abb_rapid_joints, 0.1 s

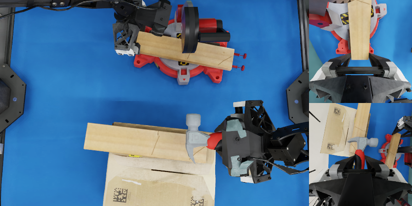R joints 29 -17 33 -23 48 41, -120 -141 195, 9 49 -87, 98 9 15, 35. L joints 28 20 14 -18 43 50, 171 51 58, -5 -27 -96, -98 19 0, 60. Camera -178 7 784, 23 0 -97, 2 -100 1
T_ROB_R: MoveAbsJ [28.7,-16.8,33.5,-23.4,48.4,41.3], vmax, fine, tool0;
T_ROB_R: g_MoveTo 35.2;
T_ROB_L: MoveAbsJ [28.0,19.9,14.4,-17.9,43.2,50.3], vmax, fine, tool0;
T_ROB_L: g_MoveTo 60.5;

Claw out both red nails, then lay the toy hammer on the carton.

T_ROB_R: MoveAbsJ [29.6,-11.6,25.8,-19.4,47.0,37.7], vmax, fine, tool0;
T_ROB_R: g_MoveTo 15.0;
T_ROB_L: g_MoveTo 45.0;
